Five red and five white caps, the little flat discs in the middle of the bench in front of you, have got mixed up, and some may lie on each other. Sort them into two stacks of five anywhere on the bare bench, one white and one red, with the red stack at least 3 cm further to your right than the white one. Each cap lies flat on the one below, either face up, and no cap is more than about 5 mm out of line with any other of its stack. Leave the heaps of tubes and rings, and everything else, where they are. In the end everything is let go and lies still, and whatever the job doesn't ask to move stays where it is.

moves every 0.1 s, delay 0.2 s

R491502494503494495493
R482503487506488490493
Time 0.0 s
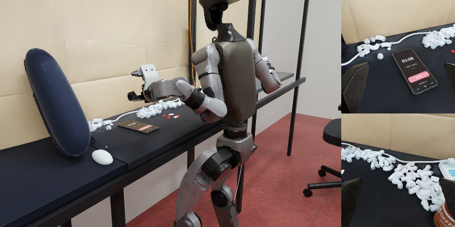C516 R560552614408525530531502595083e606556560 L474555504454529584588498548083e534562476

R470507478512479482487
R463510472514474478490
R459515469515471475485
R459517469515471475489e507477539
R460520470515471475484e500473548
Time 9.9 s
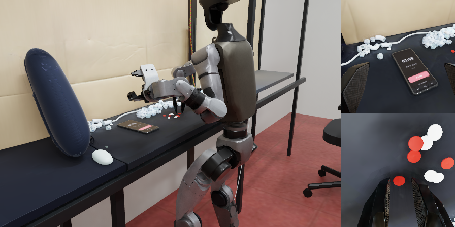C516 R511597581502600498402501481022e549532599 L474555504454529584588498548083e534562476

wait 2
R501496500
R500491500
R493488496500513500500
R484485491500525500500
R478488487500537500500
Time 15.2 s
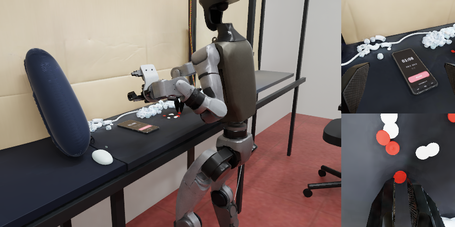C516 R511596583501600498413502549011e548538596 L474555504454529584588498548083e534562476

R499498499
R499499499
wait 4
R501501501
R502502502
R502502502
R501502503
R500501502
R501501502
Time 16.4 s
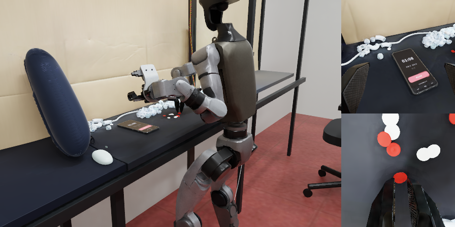C516 R511596582501600497413502549011e548538596 L474555504454529584588498548083e534562476

R501501503
R501501503
R500500502500500500514
R500500501500500500513
R500500501500500500508
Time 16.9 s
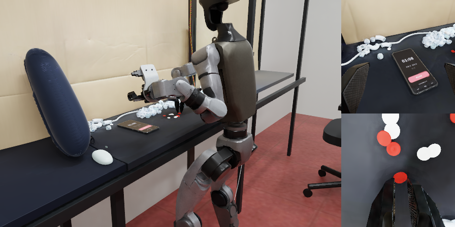C516 R511597583501600498413502548013e549538596 L474555504454529584588498548083e534562476

hold
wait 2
R500495500
R500491500
R495486484500497500500
R489483468500495500500
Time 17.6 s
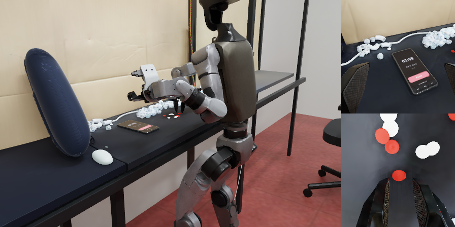C516 R511596583501600498413502549023e548538596 L474555504454529584588498548083e534562476

R487491459500493500500
R489502460501494499500
R493507475501496499500
R496506491
R499504503
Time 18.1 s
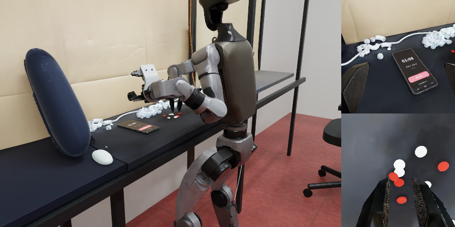C516 R506593569501600497409502541023e541537591 L474555504454529584588498548083e534562476

R500502500
R501502499
R501501499
hold
R501501499
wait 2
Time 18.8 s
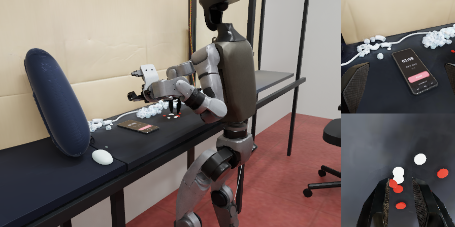C516 R506594569501600498409501541023e539538589 L474555504454529584588498548083e534562476

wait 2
R501506499
R502512500
R501513501
R500510502
R499505501500500500485
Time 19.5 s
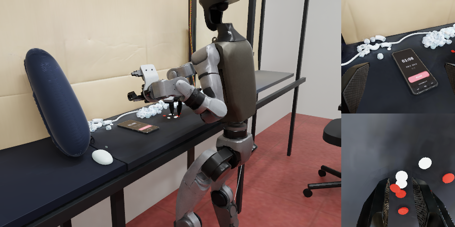C516 R506596568501600498409502541023e540539589 L474555504454529584588498548083e534562476

R500502501500500500485
R499502501500500501491
R500502501
R500502502
R500502502
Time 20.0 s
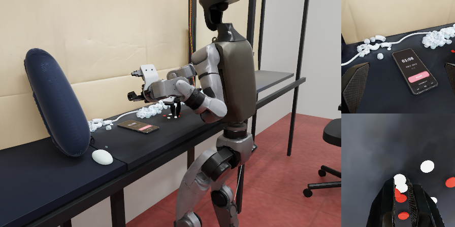C516 R506598568501600498409502540012e540540588 L474555504454529584588498548083e534562476

R500499501500501500506
R500496501
R501491501
R500487501
R492489499500490500500
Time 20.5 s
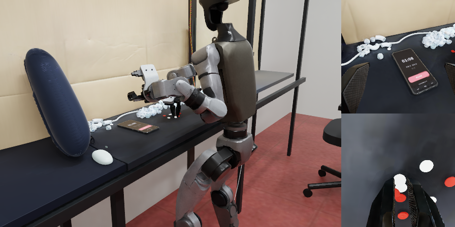C516 R506597568500600498409501540012e540540588 L474555504454529584588498548083e534562476

R485492496500480500500
R480499496500474499500
R480504495499472498500
R487506498499481499500
R494505501500492500500
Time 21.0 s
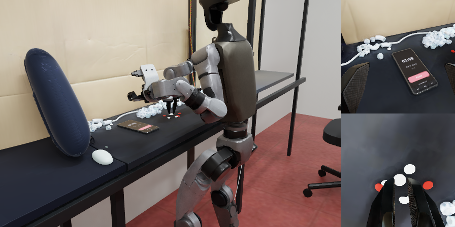C516 R501594567500600498402500519012e537536588 L474555504454529584588498548083e534562476

R498502502
R499501502
hold
hold
R500502501
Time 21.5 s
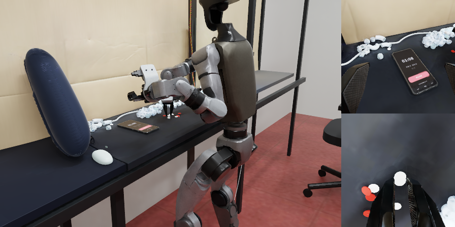C516 R499596567501600498400501507012e536536586 L474555504454529584588498548083e534562476

R500503501
R500503501
R500503501
hold
hold
hold
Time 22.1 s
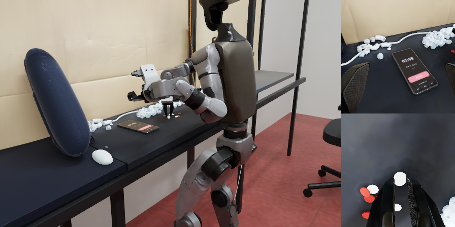C516 R499597567501600498400501507012e536537586 L474555504454529584588498548083e534562476

hold
R500500500500500500514
R500500500500500500513
R500500499500500500508
hold
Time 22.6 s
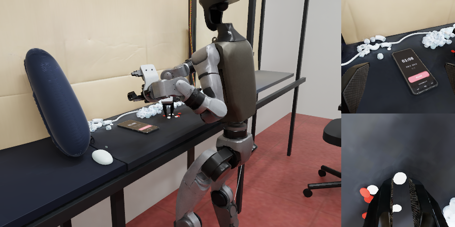C516 R499597567501600498400501507019e536537586 L474555504454529584588498548083e534562476

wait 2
R500495501
R500491501
R510486508500495500500
R519483515500490500500
R526490518499485500500
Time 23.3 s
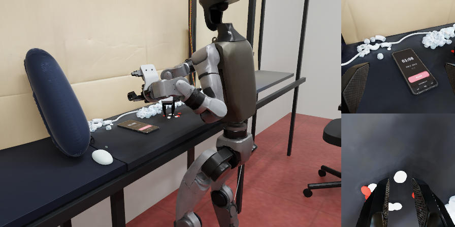C516 R499596568501600498400501507023e537536588 L474555504454529584588498548083e534562476

R527498516499483501500
R519504507499488500500
R508505500499493500500e505497504
R500503496e498497500
R501501498
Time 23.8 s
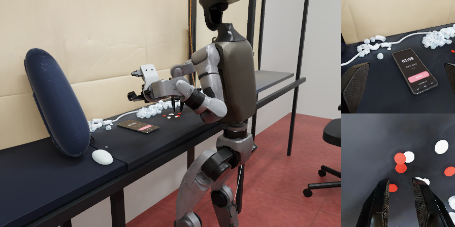C516 R509594576502600499400502492023e546533597 L474555504454529584588498548083e534562476

hold
hold
hold
hold
hold
hold
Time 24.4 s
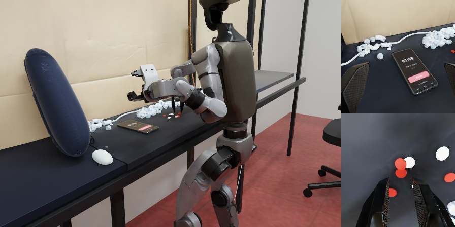C516 R509594575502600498401502490023e545533597 L474555504454529584588498548083e534562476

hold
R500505500
R500510500
R500513501
R501512500
R500507500501500500485
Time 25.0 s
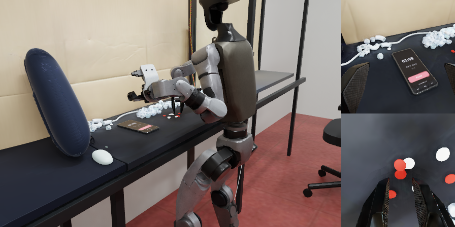C516 R509596575502600498401501490023e545533597 L474555504454529584588498548083e534562476

R500504500501500500485
R501503500500500500491
R501502501
R501502501
R501502501
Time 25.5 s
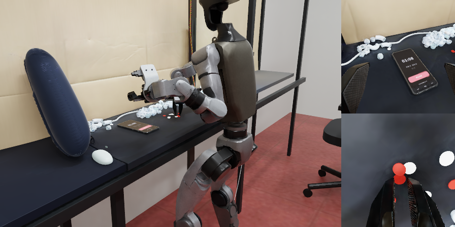C516 R509598575502600498401501489012e545534596 L474555504454529584588498548083e534562476

R501499501500501500505
R501496501
R501492500
R500488498
R501488506500492500500
R503489514500484500500
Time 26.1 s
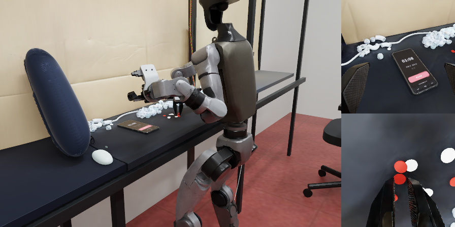C516 R509597575501600498400501490012e546534597 L474555504454529584588498548083e534562476

R505495520500479500500
R505500521500477500500
R503503513500485500500
R501504505500492500500
R499502501
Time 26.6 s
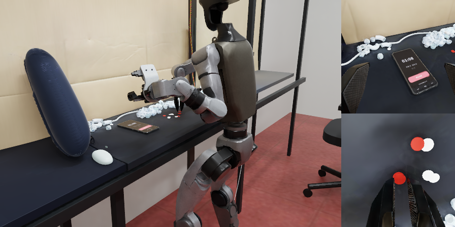C516 R511595582502600498405501469012e549530600 L474555504454529584588498548083e534562476

hold
hold
hold
hold
hold
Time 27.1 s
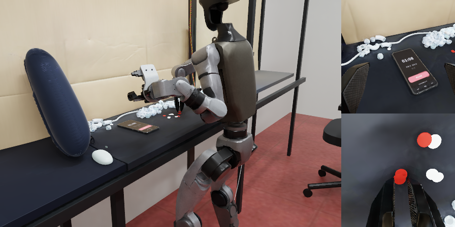C516 R511595583502600498407501464012e550530600 L474555504454529584588498548083e534562476

hold
R499500499
R499501499
R499502499
R499502500
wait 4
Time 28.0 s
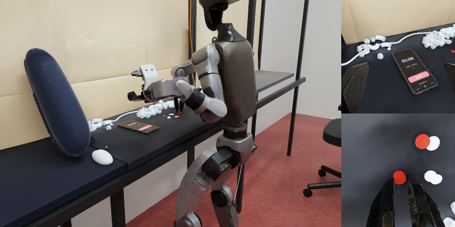C516 R511596583502600498407501464012e549530600 L474555504454529584588498548083e534562476

R501501500500500500514
R501501500500500500512
R500500500500500500508
hold
hold
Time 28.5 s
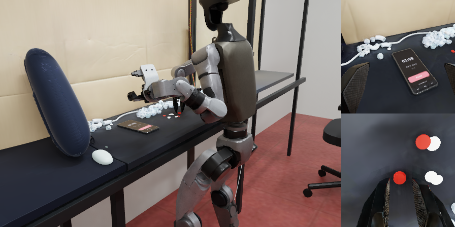C516 R511596583502600498407501464022e549530600 L474555504454529584588498548083e534562476

hold
R500496500
R500493500
R489490495500496500500
R477489489500491500500
R467492485499487500500
R463495484499485500500
R465500488500487500500
